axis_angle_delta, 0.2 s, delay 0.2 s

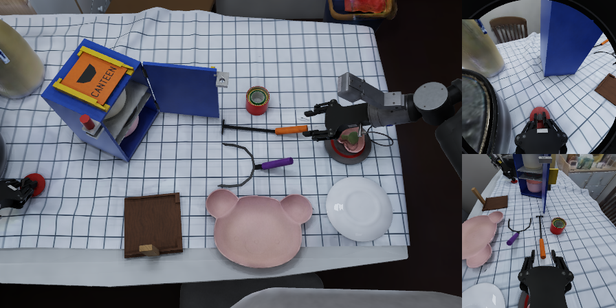R 503 -117 70, 14 79 -60, 99 -17 0, 44. L 381 535 25, 61 -35 -71, -50 -87 0, 15. Camera 116 73 856, 37 -1 -93, -1 -100 0

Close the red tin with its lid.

right position: 0.0 -1.4 -1.2; rotation: -0.49 0.11 0.86 4.0; gripper: 4.4
left rotation: -0.89 0.00 0.45 0.1; gripper: 0.8
